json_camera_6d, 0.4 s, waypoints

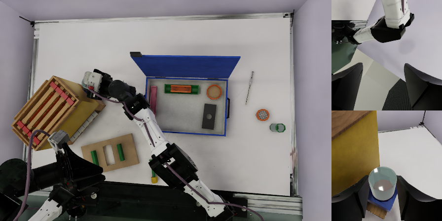R -295 -104 817, -95 -26 16, 27 -96 0, 44. L -185 170 588, 90 -24 37, 19 -54 -82, 68. Camera 896, -13 -5 -99
{"right": {"position": [-0.295, -0.104, 0.817], "rotation": [-0.155, -0.045, -0.987, 0.265, -0.964, 0.002], "gripper": 0.044}, "left": {"position": [-0.185, 0.170, 0.588], "rotation": [-0.397, -0.804, 0.444, 0.187, -0.544, -0.818], "gripper": 0.068}}

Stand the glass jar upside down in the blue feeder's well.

{"right": {"position": [-0.293, -0.103, 0.821], "rotation": [-0.168, -0.053, -0.984, 0.267, -0.964, 0.007], "gripper": 0.060}, "left": {"position": [-0.185, 0.170, 0.588], "rotation": [-0.396, -0.803, 0.445, 0.188, -0.545, -0.817], "gripper": 0.069}}
